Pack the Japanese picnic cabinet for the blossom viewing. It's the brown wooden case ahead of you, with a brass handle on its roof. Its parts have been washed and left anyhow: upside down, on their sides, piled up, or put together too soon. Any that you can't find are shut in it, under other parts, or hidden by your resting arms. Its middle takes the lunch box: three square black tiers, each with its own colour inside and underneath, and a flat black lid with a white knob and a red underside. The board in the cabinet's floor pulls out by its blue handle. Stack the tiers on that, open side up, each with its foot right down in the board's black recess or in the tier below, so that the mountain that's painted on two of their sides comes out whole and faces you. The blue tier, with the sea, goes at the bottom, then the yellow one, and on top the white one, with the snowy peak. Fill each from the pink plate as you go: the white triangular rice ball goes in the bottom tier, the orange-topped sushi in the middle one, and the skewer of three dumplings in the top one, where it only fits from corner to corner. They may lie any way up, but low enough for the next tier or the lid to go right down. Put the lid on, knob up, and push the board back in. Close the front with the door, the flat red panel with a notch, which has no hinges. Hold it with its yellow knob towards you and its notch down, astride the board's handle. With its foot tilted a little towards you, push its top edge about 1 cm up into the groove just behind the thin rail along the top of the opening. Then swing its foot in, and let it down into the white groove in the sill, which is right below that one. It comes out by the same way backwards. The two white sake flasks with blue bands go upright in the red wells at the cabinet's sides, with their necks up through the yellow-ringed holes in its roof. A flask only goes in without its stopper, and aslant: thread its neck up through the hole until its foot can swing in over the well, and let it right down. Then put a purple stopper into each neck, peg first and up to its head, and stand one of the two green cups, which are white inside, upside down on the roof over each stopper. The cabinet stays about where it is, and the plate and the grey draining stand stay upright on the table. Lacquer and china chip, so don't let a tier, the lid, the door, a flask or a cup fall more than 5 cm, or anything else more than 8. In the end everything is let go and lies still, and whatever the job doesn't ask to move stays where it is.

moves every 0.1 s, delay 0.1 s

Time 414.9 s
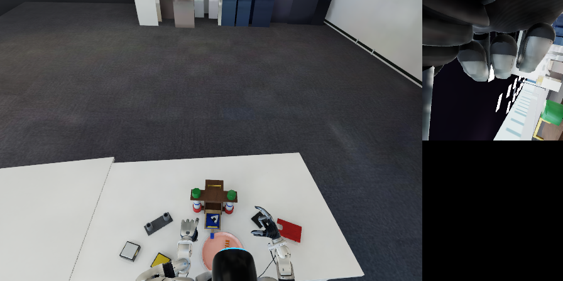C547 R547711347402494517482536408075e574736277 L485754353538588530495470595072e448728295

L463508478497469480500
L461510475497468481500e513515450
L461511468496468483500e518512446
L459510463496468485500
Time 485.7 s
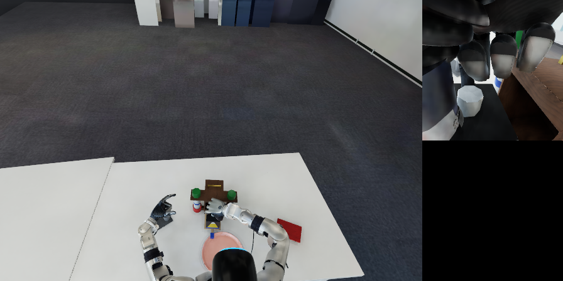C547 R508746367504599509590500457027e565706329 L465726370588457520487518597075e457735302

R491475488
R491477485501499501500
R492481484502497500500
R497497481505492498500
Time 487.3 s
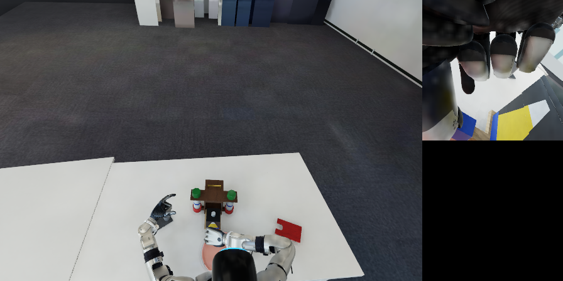C547 R507761348503587550600498496027e572714323 L465726370588457520487518597075e457735302

R497500497
R497500498
R497500498
R498500498
hold
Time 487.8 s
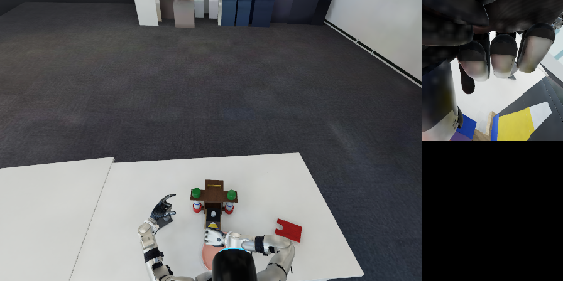C547 R507761348503587550600499496027e571715323 L465726370588457520487518597075e457735302

hold
R500508504
R500515508
R502519511
R503518512
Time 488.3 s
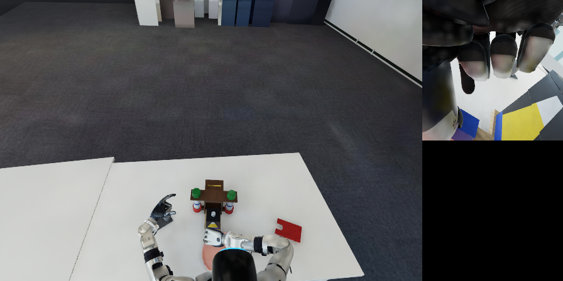C547 R506764349501587549600500497028e570716323 L465726370588457520487518597075e457735302

R503514509500500498500
R502511507
R502507504
R502504503
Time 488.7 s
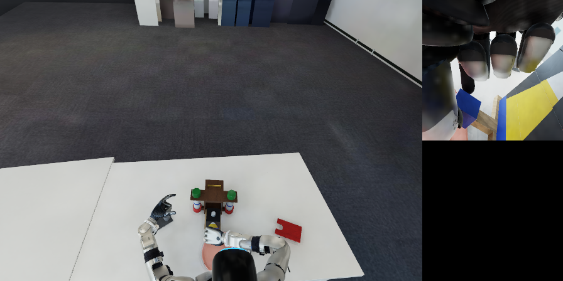C547 R506768352502587550600499497028e568718323 L465726370588457520487518597075e457735302

R502503501500500499470
R501502500500500500470
R500501500500500500485
R500501500500500500485
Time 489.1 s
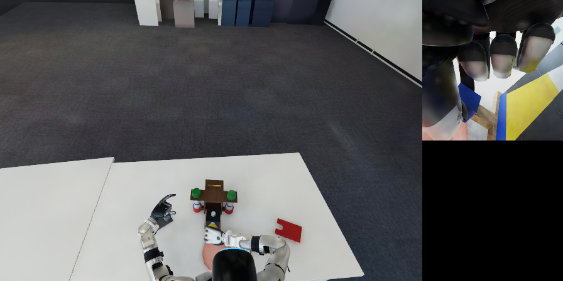C547 R507769353503587550600499497018e568718323 L465726370588457520487518597075e457735302

R500501500500500500485
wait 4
R501501504
R501500508
R501500515
R501500520
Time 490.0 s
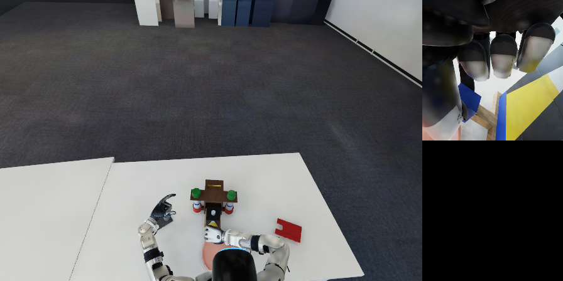C547 R507769355502586551600499497018e567718324 L465726370588457520487518597075e457735302

R502500528
R502500532
R503499535
R503499535
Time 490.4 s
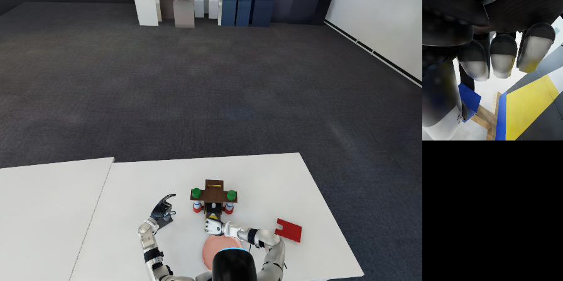C547 R507769365502586551600499497018e562717327 L465726370588457520487518597075e457735302

R502499530
R503499527
R502499519
R501498513
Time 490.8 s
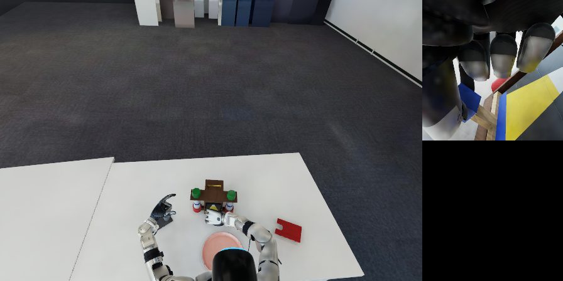C547 R508769375503586551600499497018e554716329 L465726370588457520487518597075e457735302

R501498507
R501498505
R500498503
R500498503
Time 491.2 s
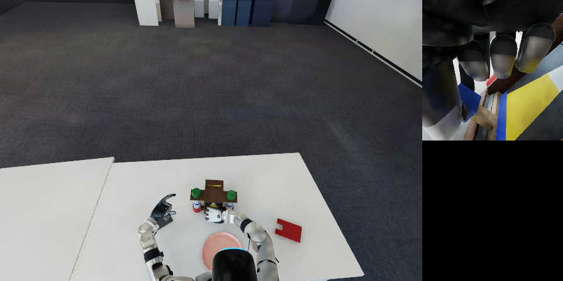C547 R508769377502587550600499498018e551716330 L465726370588457520487518597075e457735302

R499498503
R499498502
R499498502
R499498502
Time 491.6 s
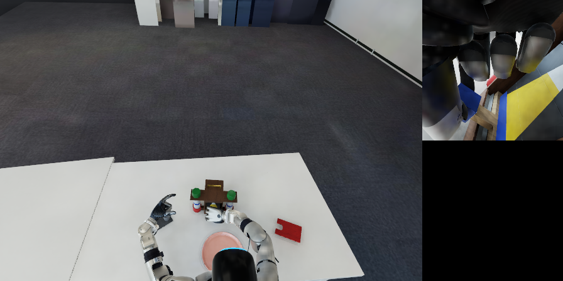C547 R508769377502587549600499498018e550716330 L465726370588457520487518597075e457735302

R500498503
R500498503
R500499502500501500515
R499499501500500500515
R500494497500500500511
R503488495
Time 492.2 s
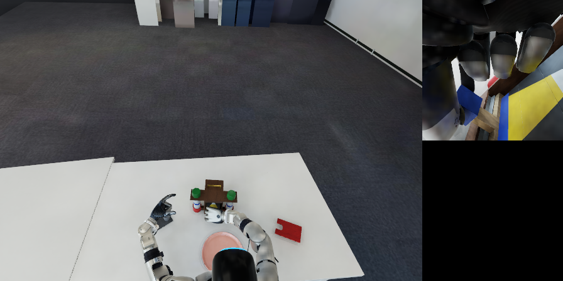C547 R507769377502587549600499498024e551716330 L465726370588457520487518597075e457735302

R503480491
R502475490
R502476489501504503500
R500479487500507505500
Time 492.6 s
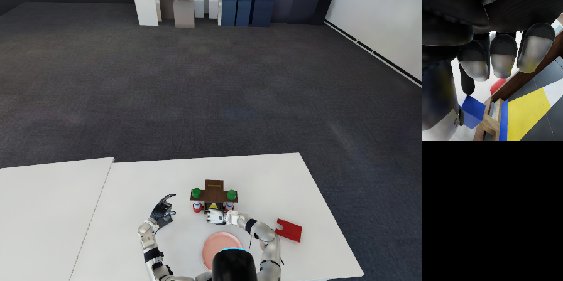C547 R510765373503587549600497498025e559713329 L465726370588457520487518597075e457735302

R499488486498516511521
R501494487497525515521
R509496493496531517529
R515494500495533517522
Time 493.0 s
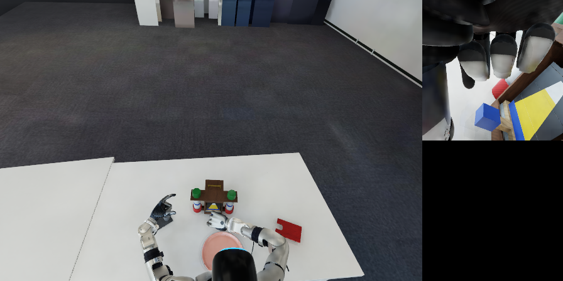C547 R511764366503590544597507478049e567716325 L465726370588457520487518597075e457735302

R524494505494532515528
R530495507494532513521
R536495508494529511509
R538495507494528511500
